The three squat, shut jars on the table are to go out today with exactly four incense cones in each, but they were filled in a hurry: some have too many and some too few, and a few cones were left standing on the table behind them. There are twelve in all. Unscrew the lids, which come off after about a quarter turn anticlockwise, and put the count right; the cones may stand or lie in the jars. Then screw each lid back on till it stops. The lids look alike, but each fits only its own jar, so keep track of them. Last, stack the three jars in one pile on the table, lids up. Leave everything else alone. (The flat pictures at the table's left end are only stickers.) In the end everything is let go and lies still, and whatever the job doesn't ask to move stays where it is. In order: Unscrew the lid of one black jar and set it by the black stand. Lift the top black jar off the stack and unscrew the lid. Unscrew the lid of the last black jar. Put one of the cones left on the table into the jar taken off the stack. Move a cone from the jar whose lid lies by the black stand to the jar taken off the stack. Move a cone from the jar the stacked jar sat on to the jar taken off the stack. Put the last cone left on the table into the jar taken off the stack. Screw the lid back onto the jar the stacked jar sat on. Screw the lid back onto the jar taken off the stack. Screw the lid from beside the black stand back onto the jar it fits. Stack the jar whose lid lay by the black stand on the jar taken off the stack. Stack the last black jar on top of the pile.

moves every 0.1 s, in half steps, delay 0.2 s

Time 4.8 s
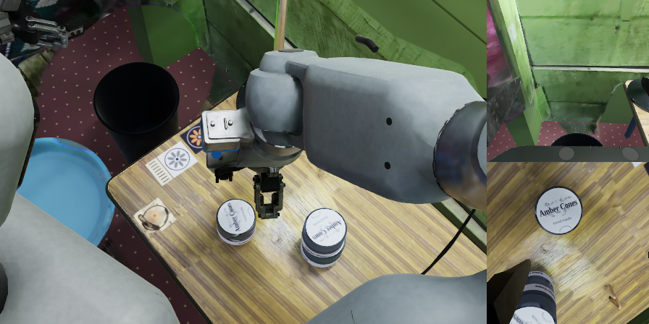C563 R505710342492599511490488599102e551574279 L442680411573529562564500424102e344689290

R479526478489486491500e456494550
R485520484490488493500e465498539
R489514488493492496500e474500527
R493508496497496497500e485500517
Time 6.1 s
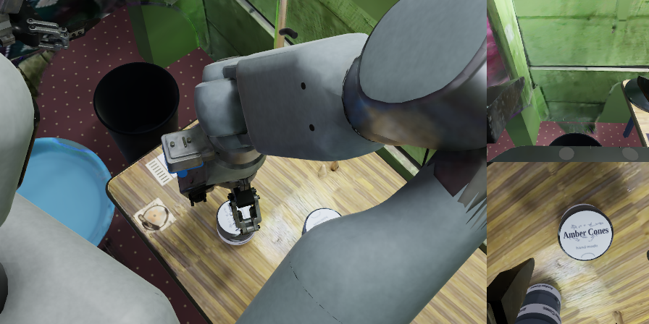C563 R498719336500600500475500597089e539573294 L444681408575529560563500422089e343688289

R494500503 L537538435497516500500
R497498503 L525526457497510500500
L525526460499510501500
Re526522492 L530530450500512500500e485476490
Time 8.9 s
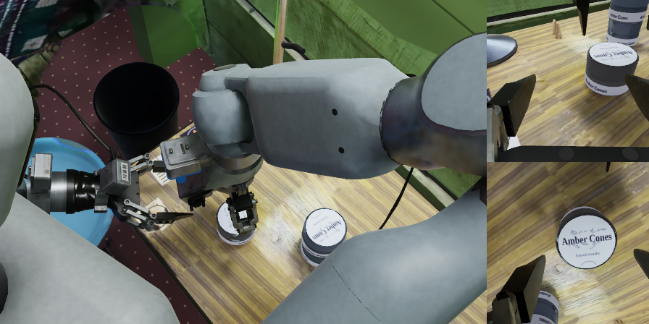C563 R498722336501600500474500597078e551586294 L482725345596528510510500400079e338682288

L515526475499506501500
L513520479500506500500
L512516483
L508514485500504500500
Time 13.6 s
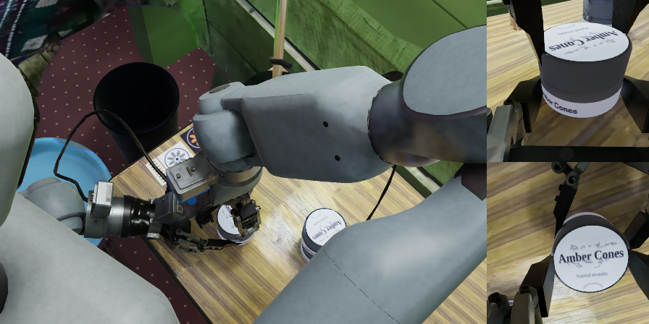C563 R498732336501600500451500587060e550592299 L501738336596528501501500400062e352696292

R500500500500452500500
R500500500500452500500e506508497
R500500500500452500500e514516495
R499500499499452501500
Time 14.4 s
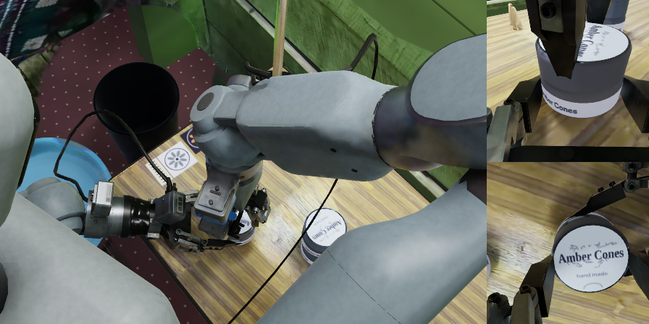C563 R498732336500600500406500534060e552594299 L501738336596528501501500400062e352696292

R497500500500454500500
R497500500500456500500
R500500500500460500500
R500474500500478500500e509494486
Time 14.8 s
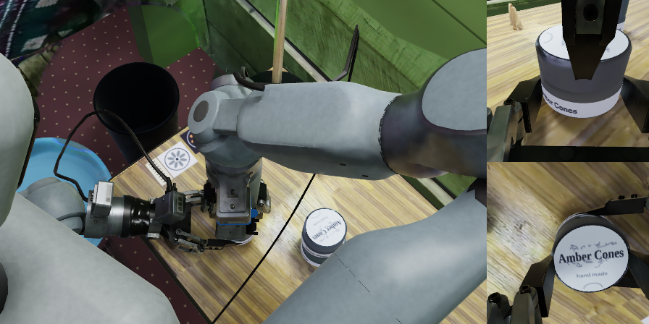C563 R498732336501600501400501500060e554596298 L501738336596528501501500400062e352696292

R500446500499494501500e508474473
R503438509
R509444516
R520460528
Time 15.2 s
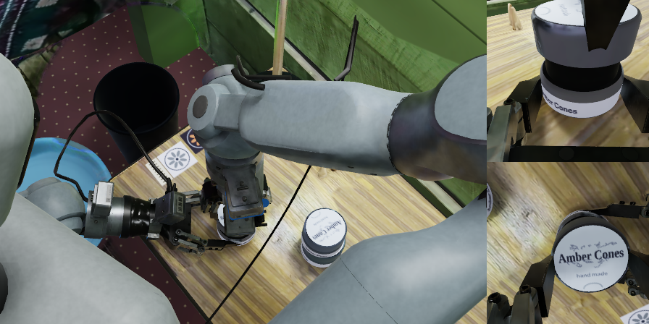C563 R498726335500600500401500487060e555594295 L501738336596528501501500400062e352696292

R527472538
R522484529
R519492526e491488503
R518498525e489488505
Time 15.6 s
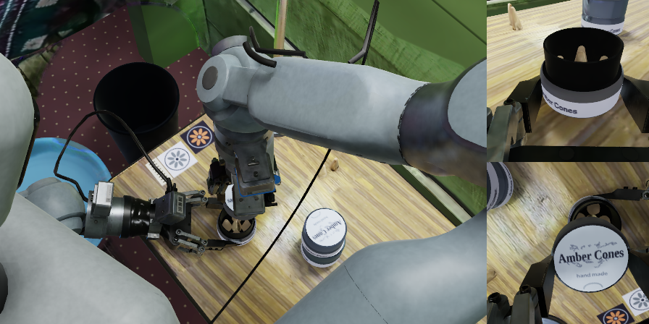C563 R502719340500600500401500486060e555589292 L501738336596528501501500400062e352696292

R523500525
R519500520
R515500516
R512500513
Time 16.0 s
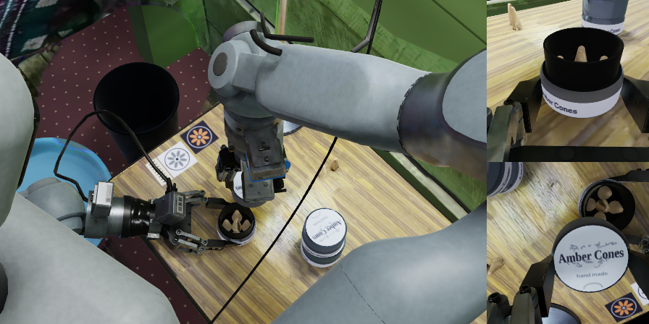C563 R505718344500600500401500486060e554588292 L501738336596528501501500400062e352696292

R511500512e487488507
R511500512e484484507
R515500513
R512500510
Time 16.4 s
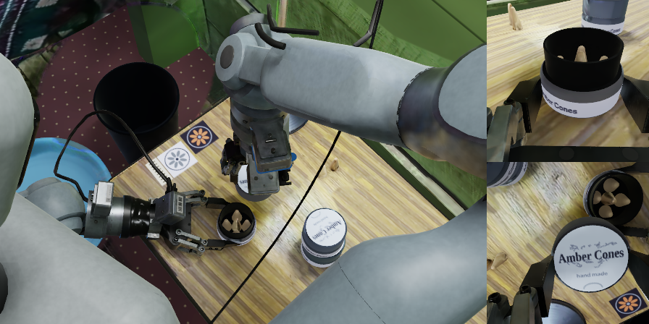C563 R506718347499600500401499486060e553588293 L501738336596528501501500400062e352696292

R506500503
hold
hold
hold
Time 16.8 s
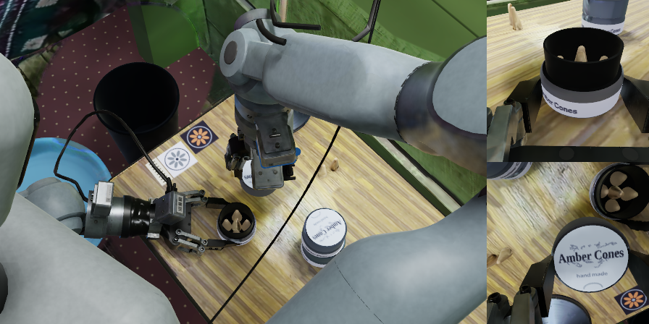C563 R508718348500600501401500487060e551587294 L501738336596528501501500400062e352696292

R491500517499514499500 L500494500
R481500535500530500500 L500490500
R480498549503536497500 L490482504
R484502550502536496500 L481476509
R482508548501534499500e492532532 L458482520
R484514545501534499500e509550527 L441488528
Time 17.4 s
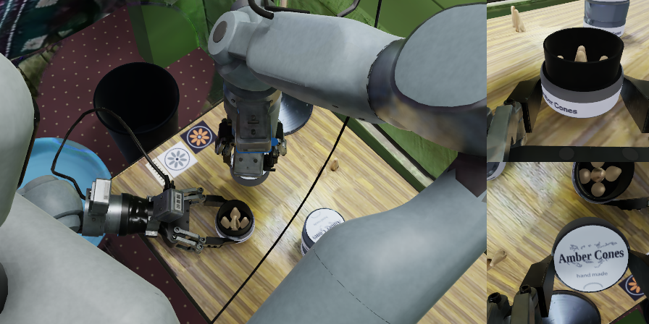C563 R503719354500600500400500507060e546586299 L500736337596528501501500400062e350695292

R484512526500522503500 L454496521
R482518525500520503500 L456504520
R485526528500530500500e508552523 L446508521
R489522521500522500500e518558513 L456514520
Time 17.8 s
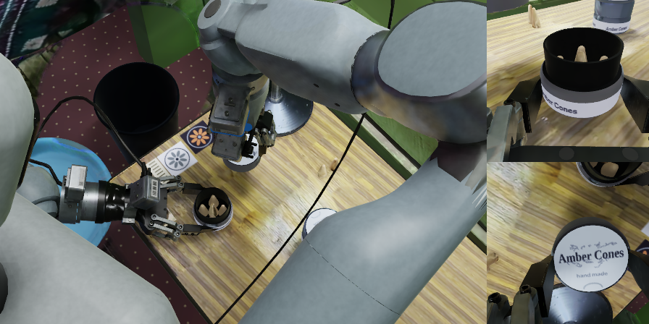C563 R500721361500600500404500527060e545593304 L490734341596528501501500400062e345691293

R484528515500524503500 L474518511
R488538519500532500500 L484514504
R490544512500532500500e509562516 L487514504
R498540507500528500500e521568505 L494506500
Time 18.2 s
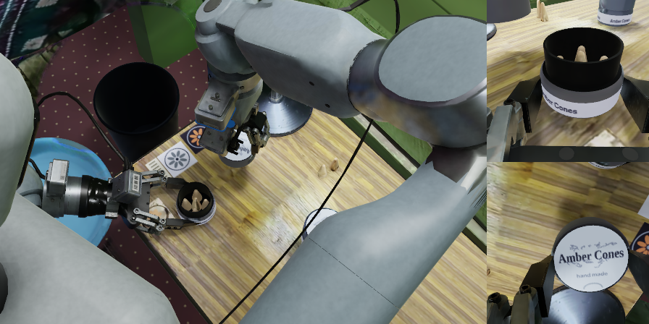C563 R498726366500600500411500545060e547601308 L484736345596527501501500400062e341687294

R493532504500522503500
R493518504499512501500
R497514503500510500500
R500514503500512500500e517542495
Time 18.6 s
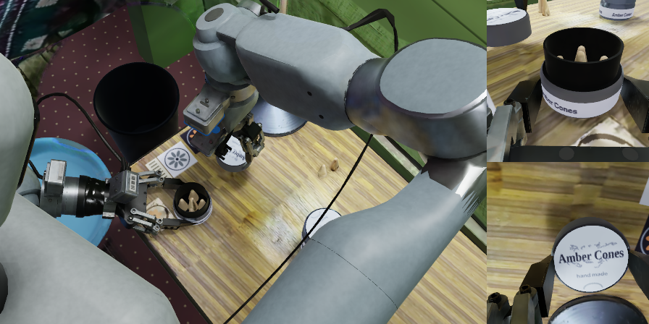C563 R497734367500600500420500560060e549611309 L482738345596528501501500400062e341687294

R497516500500512500500e520550492
R494516500500512503500
R496514501500510503500
R500514503500512500500
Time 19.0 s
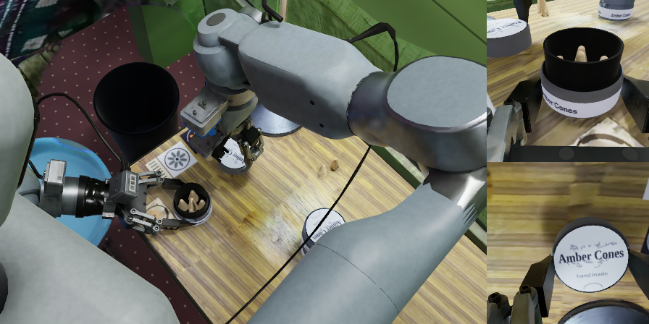C563 R497737367501600500424501566060e550618309 L482738345596528501501500400062e341687294

R499510501500510500500e509532495
R497504500e509528495
hold
hold
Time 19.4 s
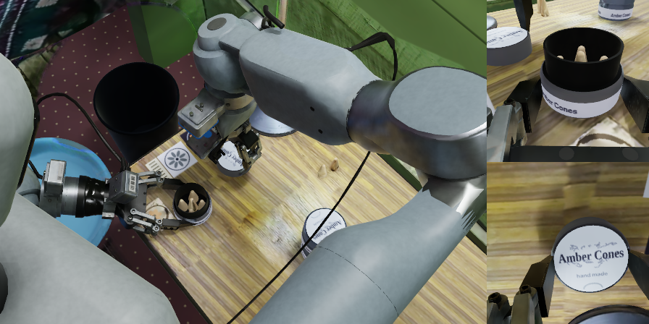C563 R497739368501600500429501570060e551622309 L482738345596528501501500400062e341687294

hold
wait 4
R500500500500500500518 L500500500500500500517
R500500500500500500518 L500500500500500500517
R500500500500500500514 L500500500500500500513
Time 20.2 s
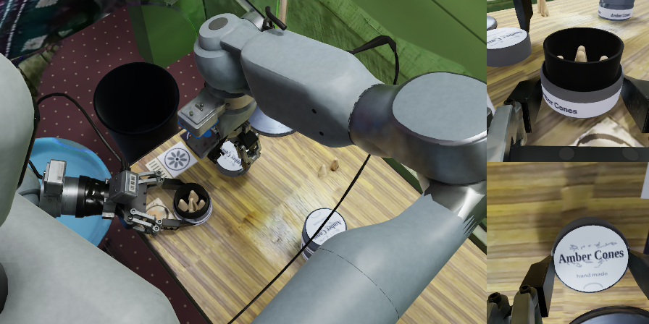C563 R497739368500600500429500571061e552623309 L482738345596528501501500400063e341687294

hold
hold
hold
hold
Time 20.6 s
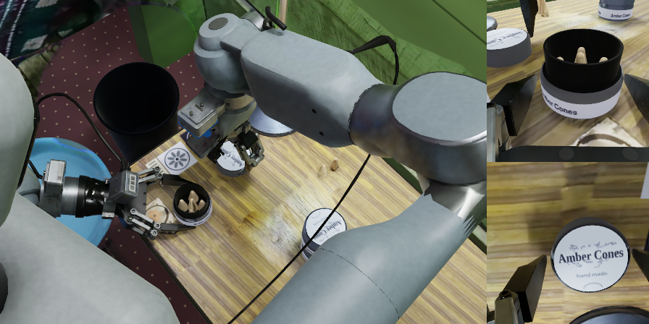C563 R497739368500600500429500571076e552623308 L482738345596527501501500400077e340686294

R500482500 L470492500
R500462500 L442484500
R499458501 L441486501
R509446489500514500500 L481466504
R518432475500528500500e529468464 L514442506500502500500
R531426463503534500500e540462446 L545432499
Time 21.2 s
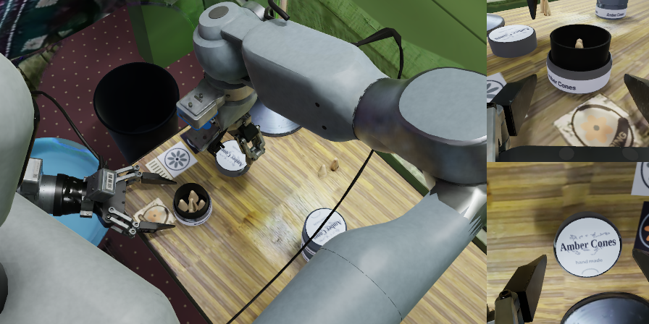C563 R497733367501600500431501572076e553619306 L474735345596528501501500400077e336681293

R534434452501534501500 L560442491501504499500
R537454449500530500500 L571458480
R531468454500524500500 L574468477503504497500
R528474454499522501500e520462454 L574476474
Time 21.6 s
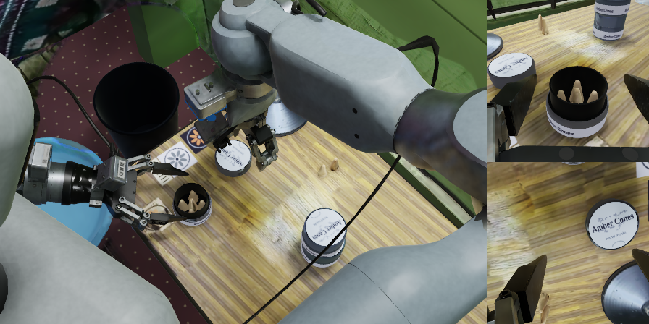C563 R504720360501600500451500587076e560613297 L482726344596529499499499400077e337683295

R531476454500522500500e518460452 L573482475500504497500
R540480457501522499500 L573486470
R535486453500522500500 L574490471501504499500
R519492471500514500500 L546494482
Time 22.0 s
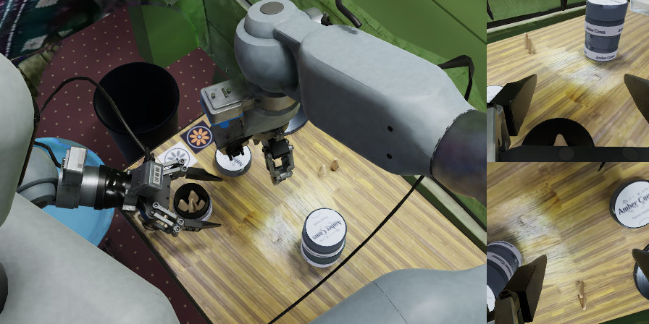C563 R511715352501600500466500594076e565607287 L496722339596528497497500400077e344691298

R519494468499514501500e507478469 L544496483
R528492460499520501500e511474456 L556504478500502500500
R541490453499524499500 L572500468
R521494470500512500500 L544500483
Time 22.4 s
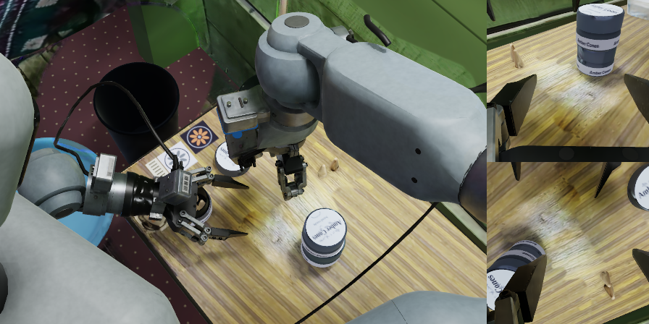C563 R516713345500600500479500598076e569605279 L506722335596528495495500400077e352698299

R519498468500512500500 L546500479
R525498463500518500500 L555502476500502500500
R530496458500520500500e507482452 L560498471
R521496470500514500500e501476463 L546500482
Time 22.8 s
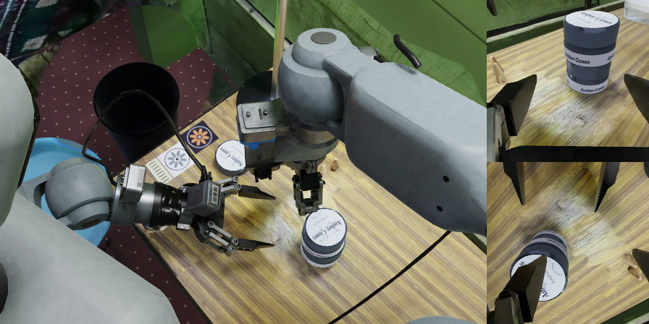C563 R522712338500600500491500600076e571603270 L516722330596528494494500400077e360703299

R522498474500512500500 L523502489
R519500474500514500500 L509500497e502502517
R516500474500512500500 Le497500520
R511500479500508500500
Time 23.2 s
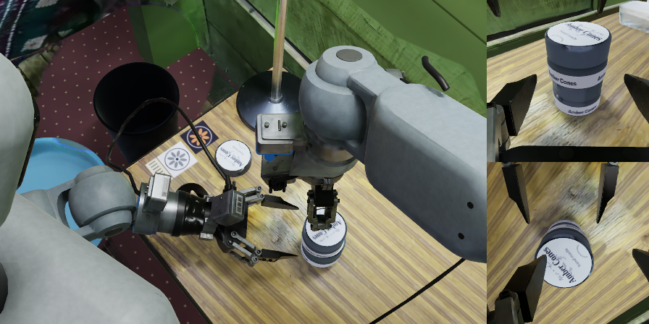C563 R527711332500600500503500600076e572600262 L523722326596527493493499400077e367707300

R510500485500506500500e495480486
R507500488500506500500e493474490
R510500488500506500500
R509500486500506500500
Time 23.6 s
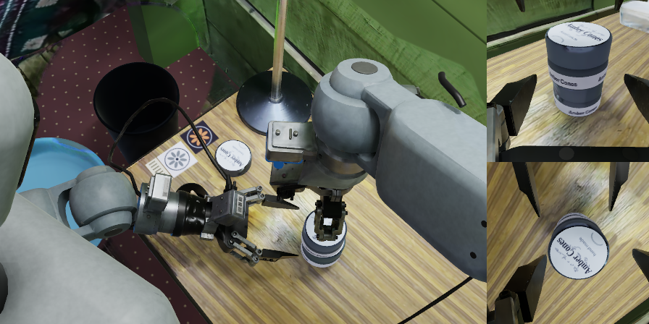C563 R530711329500600500509500600076e573599257 L524722326596527493493500400077e366706301

R509500486500506500500
R503500492e495484494 Le497500511
R500500497e493484501 Le497500511
hold
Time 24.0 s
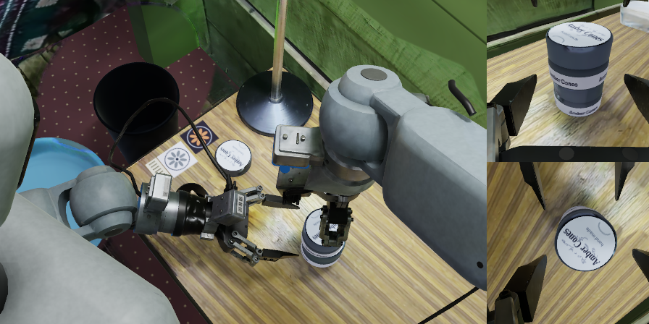C563 R532711327500600500513500599076e573598255 L524722327596527493493500400077e366706302

hold
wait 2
R499514499 L516506499
R499526499 L531510498
R497530497 L535510497
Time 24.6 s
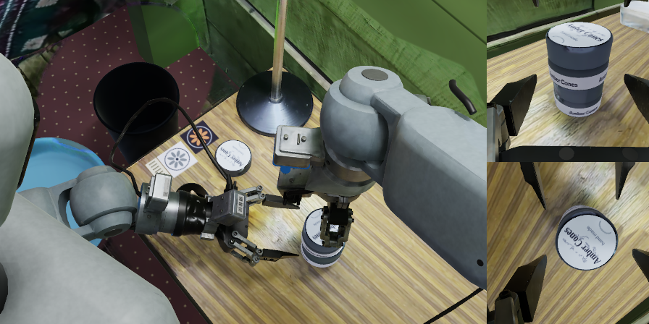C563 R532711327500600500513500599076e572596255 L525723326596528493493500400077e367707303

R499524499e495490518 L528508498
R501518499e491484517 L521508499e518508522
R504514499 L518506499e512506524
R503512500 L517506498
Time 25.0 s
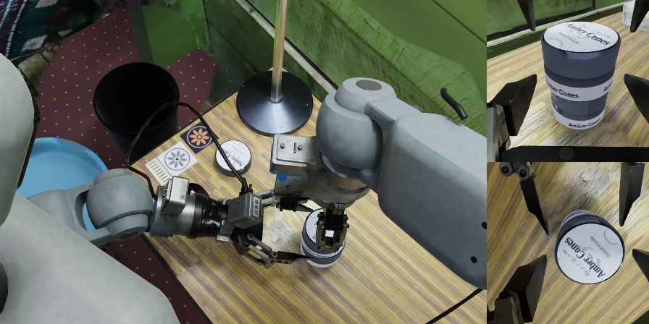C563 R531716326500600500513500599076e572597257 L530724326596527493493499400077e371709304

R500512500 L514504498
R500512500e492486515 L516502499
R503514500e490480518 L516504499
R506506500 L511502500e506502521
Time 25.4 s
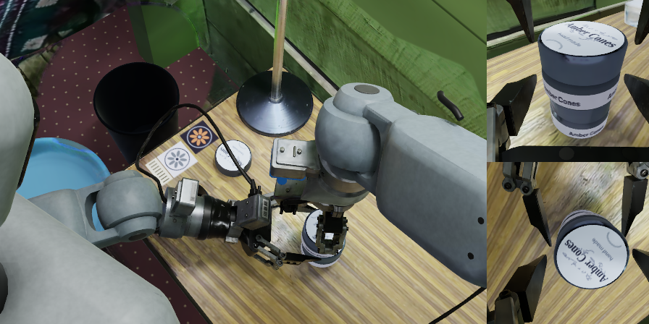C563 R531718326500600500513500599076e571596259 L533725326596528493493499400077e373710307

R504502499 L506500500e501500521
hold
hold
hold
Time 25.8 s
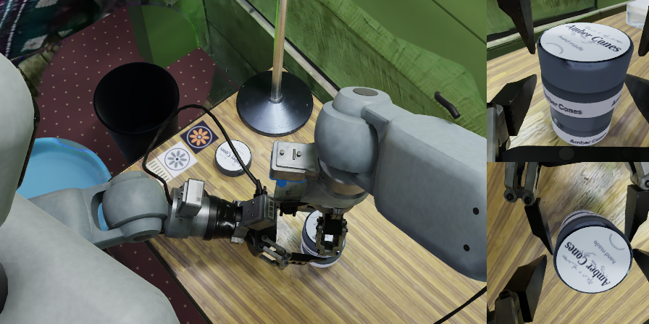C563 R531720326500600500513500599076e570594261 L535726326596527493493500400077e374710309

hold
R501500501500500500494 L500500500500502500494
R501500501500500500494 L499500501500502500494
R500500500500500500487 L499500501500500500487
R500500500500500500487 L500500500500500500487
R500500500500500500487 L500498500500500500487
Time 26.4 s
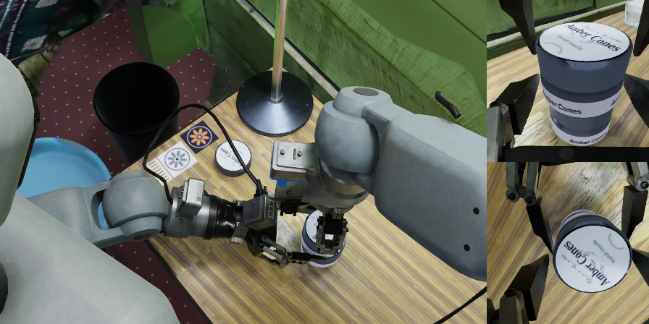C563 R531720326500600500513500599071e570594261 L535726326596528492492500400072e374710310

R500500500500500500487 L500498500500500500487
R499500499500500500487 L500498500500500500487
R499500499500500500494 L500498500500500500494
R499500499500500500494 L500498500500500500494
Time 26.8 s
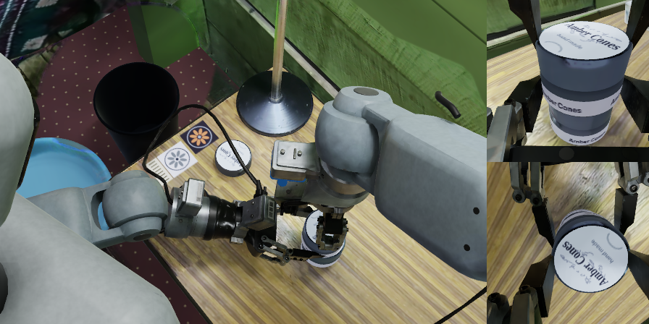C563 R532720327500600500513500599060e570594261 L535726326596528492492500400062e374710309

R499500499500490500494 L500498500500500500494
R499500499500482500504 L500498500500500500504
R500500500500468500500
R500500500500458500500e487478515
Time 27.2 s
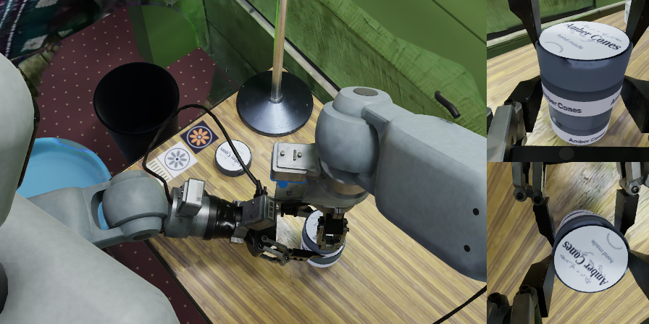C563 R531719327500600500507500600060e570593261 L534726326596528492492499400062e374710310

R500500500499454499500e487476515 Le497498514
R501500499499454499500 Le497498517
R500500497499452501500
R501500499499452501500
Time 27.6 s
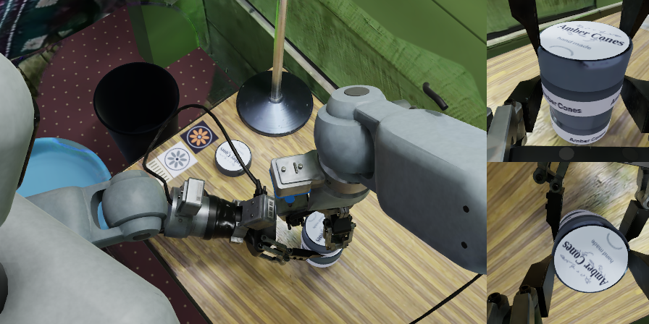C563 R531719327501600500479500598060e568590263 L534726326596528493492499400062e374710310

R501500499500452500500
R501500499500452500500
R500502500500454500500
R500502500500454500500
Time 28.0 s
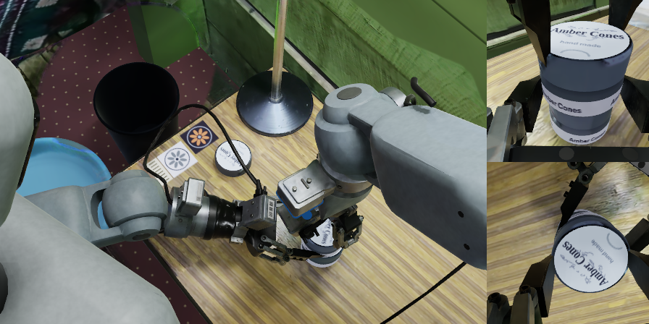C563 R531719326500600500446500584060e567589264 L534726326596528492492500400062e374710311

R500500500500452500500 Le497498514
R500500500500452500500e493490507 Le497498514
R500500500500452500500e494492505
R501500499500452500500
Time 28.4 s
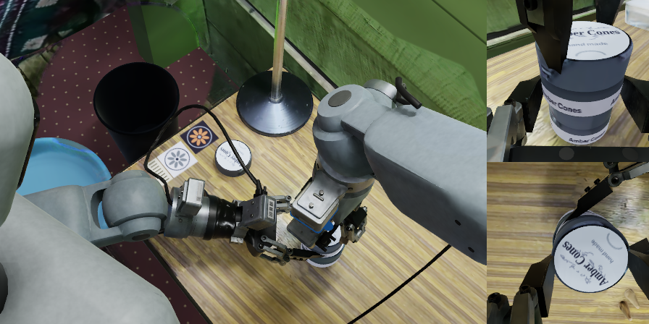C563 R531719326500600500420500561060e567588264 L534726326596528493492499400062e374710312

R499502499500456500500
R499502499500460500500
R499474499500478500500
R500446500e478456482
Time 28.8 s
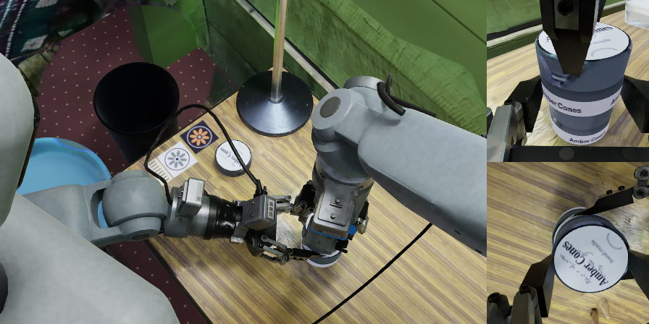C563 R532719326501600500404500527060e565586264 L534726326596528492492500400062e373709313

R510436505500512500500e471442478 L498504504
R520442503500526500500 L500506503
R544460506501532499500 L499504501
R552476509503528497500 L499504501
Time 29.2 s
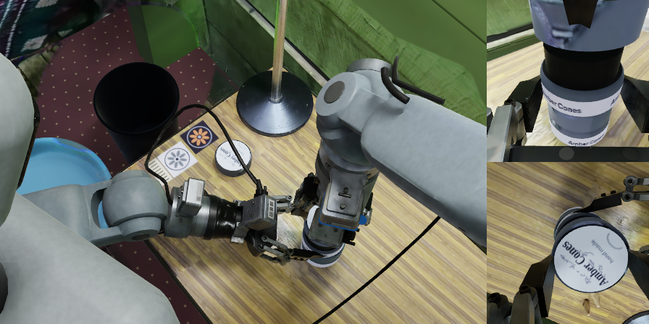C563 R532710325499600499405500531060e563581261 L535725325596527492492500400062e374709313

R547486506501522499500
R535492505501518499500 Le497498511
R531498504501516499500e494492497 Le497498511
R527500502500514500500
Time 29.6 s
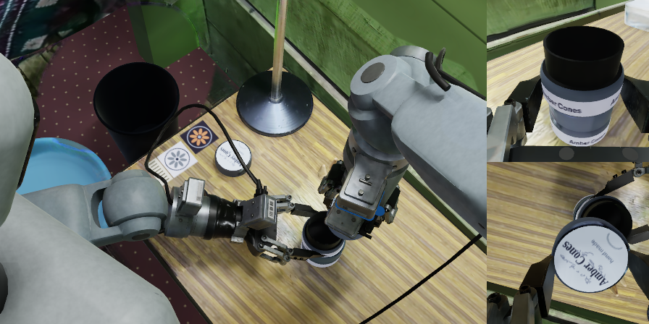C563 R540706326500600500412500547060e562578256 L535725326596528493492499400062e373709313

R523498504500510500500
R518498505500508500500
R517500503500508500500
R518500502501510499500
